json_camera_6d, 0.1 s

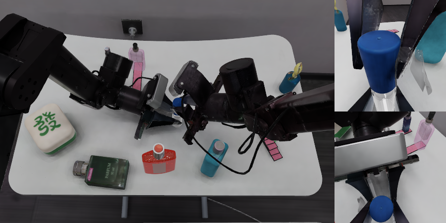R 26 -13 676, -70 -5 72, 49 -77 41, 24. L 25 13 729, 94 33 12, -25 86 -45, 24. Camera 691, 1 -45 -89
{"right": {"position": [0.026, -0.013, 0.676], "rotation": [-0.529, -0.636, -0.562, 0.486, -0.770, 0.414], "gripper": 0.024}, "left": {"position": [0.025, 0.013, 0.729], "rotation": [0.251, -0.388, -0.887, -0.248, 0.860, -0.447], "gripper": 0.024}}

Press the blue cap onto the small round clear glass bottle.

{"right": {"position": [0.030, -0.004, 0.686], "rotation": [-0.534, -0.645, -0.547, 0.495, -0.763, 0.416], "gripper": 0.013}, "left": {"position": [0.026, 0.015, 0.729], "rotation": [0.260, -0.384, -0.886, -0.246, 0.861, -0.446], "gripper": 0.013}}
